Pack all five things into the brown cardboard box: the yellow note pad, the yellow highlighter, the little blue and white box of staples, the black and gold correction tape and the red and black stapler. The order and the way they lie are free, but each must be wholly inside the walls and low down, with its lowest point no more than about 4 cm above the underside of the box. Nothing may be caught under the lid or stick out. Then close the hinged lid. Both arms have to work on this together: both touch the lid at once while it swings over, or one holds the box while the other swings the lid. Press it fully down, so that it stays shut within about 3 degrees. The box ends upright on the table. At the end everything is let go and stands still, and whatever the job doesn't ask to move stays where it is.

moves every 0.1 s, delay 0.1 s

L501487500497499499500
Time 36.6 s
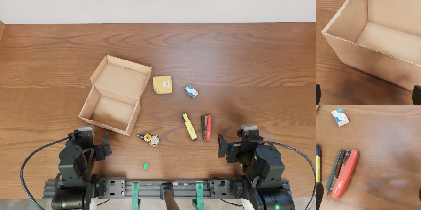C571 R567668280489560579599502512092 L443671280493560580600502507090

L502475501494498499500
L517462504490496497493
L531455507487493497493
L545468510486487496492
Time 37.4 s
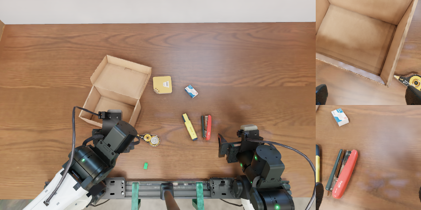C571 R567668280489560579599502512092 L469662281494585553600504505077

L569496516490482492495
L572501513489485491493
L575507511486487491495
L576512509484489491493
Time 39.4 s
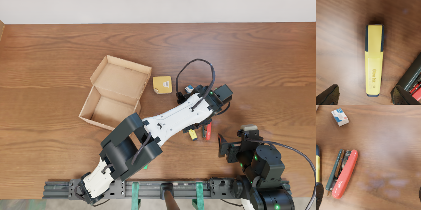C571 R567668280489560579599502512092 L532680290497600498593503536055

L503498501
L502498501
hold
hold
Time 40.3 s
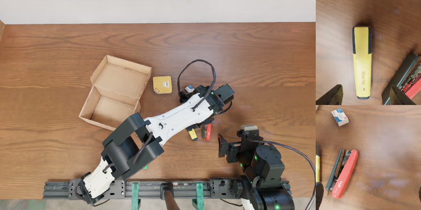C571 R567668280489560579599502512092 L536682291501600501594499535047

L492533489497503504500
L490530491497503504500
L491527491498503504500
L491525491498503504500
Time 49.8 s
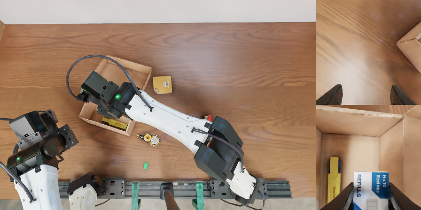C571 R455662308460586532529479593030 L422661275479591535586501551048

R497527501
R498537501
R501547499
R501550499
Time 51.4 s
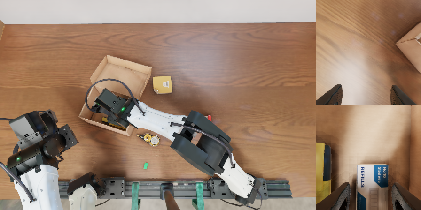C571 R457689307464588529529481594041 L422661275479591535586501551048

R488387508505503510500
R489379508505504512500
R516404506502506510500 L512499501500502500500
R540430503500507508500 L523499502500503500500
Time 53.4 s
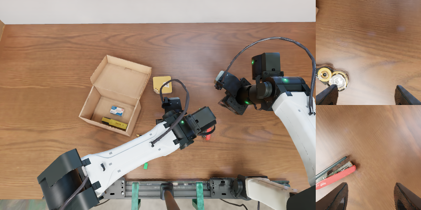C571 R562658308470592525559497581046 L516666286495594535599501511058

R563495508504494503500 L569512506500509502500
R560493510506494503500 L569513504499510503500
R544495506505493503500 L561519501498510503500
R531498504504494503500 L554524501498511503500
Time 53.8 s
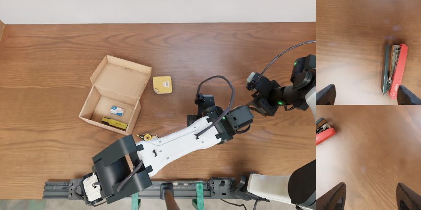C571 R586661307469593521561502579049 L542669290500593536600499503061

R513496504504494503500 L528527497498510504500
R503493507505495502500 L507528494498509504500
R499490509506496502500 L497520493499506504500
R499490509505498502500 L492515492498505505500
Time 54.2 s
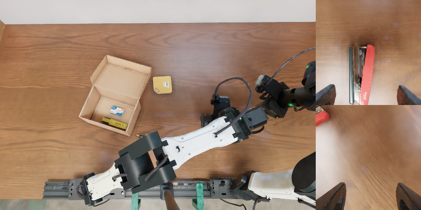C571 R591663306467593519557504582049 L553676291503594535600498495061

R499490509505499503500 L493510493498503505500
R499490509505499503500 L493509493499503504500
R498493507504500502500 L493509494499503504500
R498496504 L493509494499503504500
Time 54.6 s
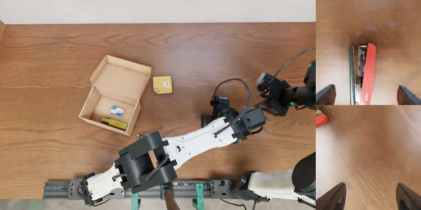C571 R592661307466592522556501583049 L552677291503594534600499494061

R499498502 L495505495499502503500
L497503497
L498502498
L498501498
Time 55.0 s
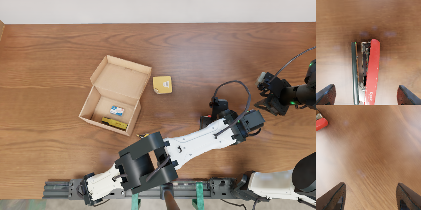C571 R591660308465591523556501583049 L551679289501594534600501492061

hold
hold
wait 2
L498508502500501500500
L497517503
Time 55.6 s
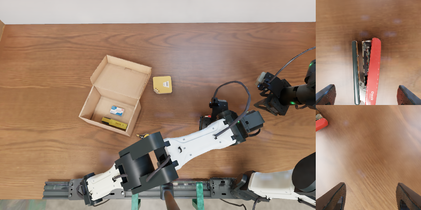C571 R591660308465591523556501583049 L551679289501594533600502492061

L496524509
L496525515
L497526514
L495529515
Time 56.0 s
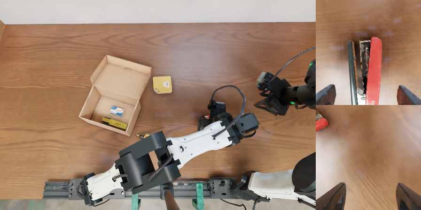C571 R591660308465591523556501583049 L551685290503594534599500490061

L494531511499498503500
L495529508499498502500
L496521506499498502460
L496514506499498501460
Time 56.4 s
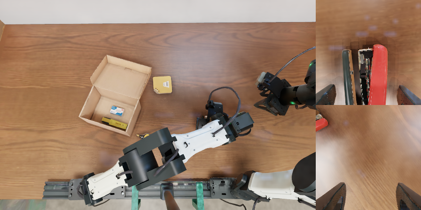C571 R591660308465591523556501583049 L551692291502594534599501490051

L496509506500498501460
L496509506500498501471
L496509506500498501472
L496509506500498501472
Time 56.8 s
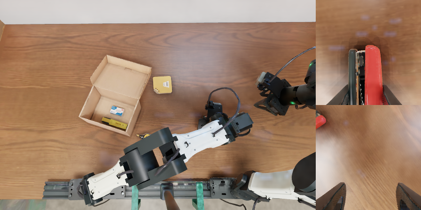C571 R591660308465591523557501582049 L551692291502594534599502490029

L499484508501498498490
L502460509502499496490
L486450507501501496490
L475440505502503495490
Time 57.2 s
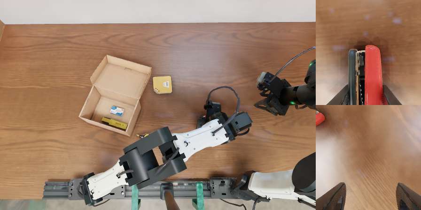C571 R591660308465591523557501582049 L548691292499595532599504490029

L461430506502505493490
L453430509503505493490
L447435509502506493490
L446439509502507494490
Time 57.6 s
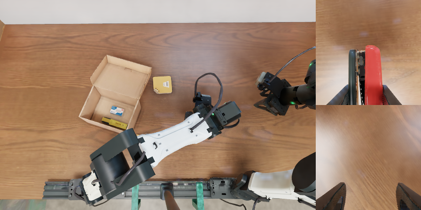C571 R591660308465591523557501582049 L534675293504594533599500488029

L445442507501508495490
L445444506502509495490
L441454506502509495490
L438463506502510495490
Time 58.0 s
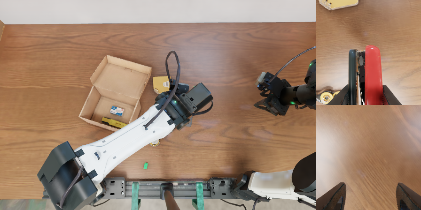C571 R591660308465591523557501582049 L514659296508595532599497485029

L435477505501510496490
L434486504501511496490
L434493503501512496490
L436494504502513496490
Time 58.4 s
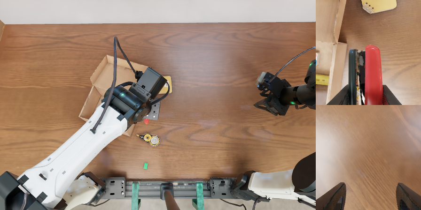C571 R591660308465591523557501582049 L489654299511595530598494483029

L446498504503514496490
L455503504503514495490
L476512502502514496490
L492517501502512496490
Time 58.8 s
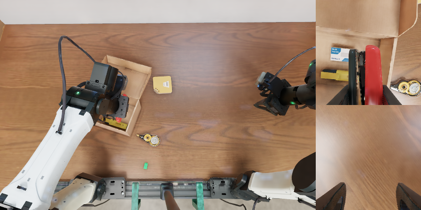C571 R591660308465591523557501582049 L468658301514595528597492479029

L503510500502510496490
L504502499501506497490
L504496502502504497490
L504495503502502498490
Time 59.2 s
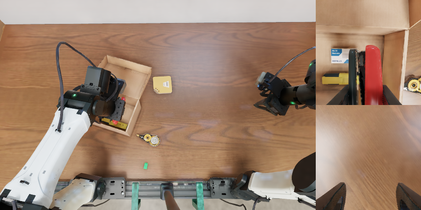C571 R591660308465591523557501582049 L466662300518595526595490471029

L503495503502501498490
L503495503502501498490
L502495502
L502496502
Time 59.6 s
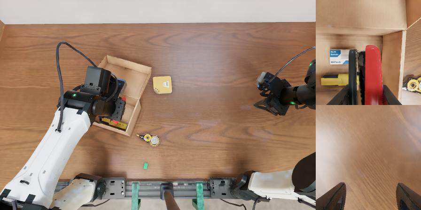C571 R591660308465591523557501582049 L467662301519595526595489470029

L501496502
L500496502
L500496501
L500496501
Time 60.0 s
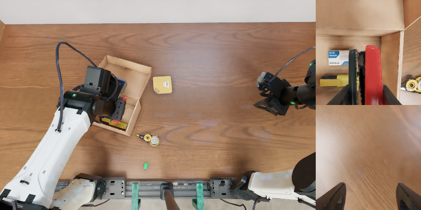C571 R591660308465591523557501582049 L467662301520594527595489470029

L500497501
L500497501
L500497501
L500497501
L500498501
L500498501
hold
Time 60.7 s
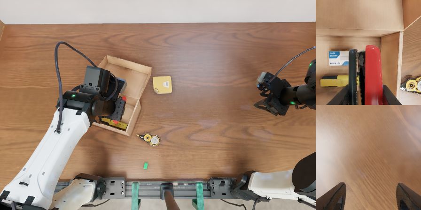C571 R591660308465591523557501582049 L467661301520594527595489470029

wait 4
L500513500499500500490
L500527499497500500490
L499545495496500501490
L498563487492500501490
L497567484491500502490
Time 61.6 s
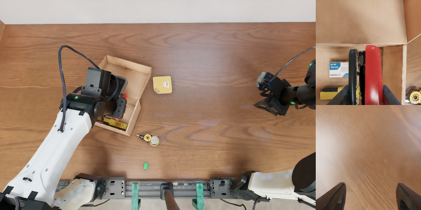C571 R591660308465591523557501582049 L468666305521592533594489469029

L497565483491500502490
L497553483491500501490
L497544482491500501490
L498530484493500501523
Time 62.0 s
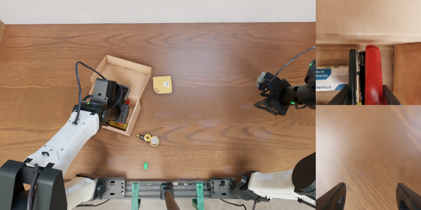C571 R591660308465591523557501582049 L467681304521593531594489469029

L498522485493500501523
L498518485494500501518
L498518485493500501500
L499499490496500501500
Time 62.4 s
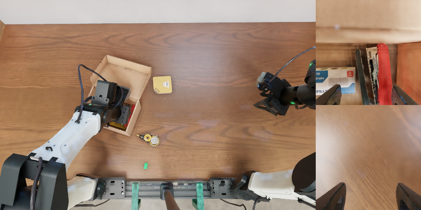C571 R591660308465591523557501582049 L467683304521593531594489469050

L500480495498500500500
L501461499501508501500
L503444509506517501500
L504447507505530503506
